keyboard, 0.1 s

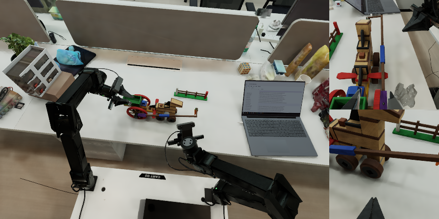R 100 776 360, -18 43 89, 98 0 20, 0. L -151 697 483, 93 33 -14, -16 1 -99, 30. Camera 888, 2 85 52, 100 -2 0

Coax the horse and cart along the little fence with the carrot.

R> a20 f13 w12 e5 L> a15 r7 w11 i1 q2 j2 x30
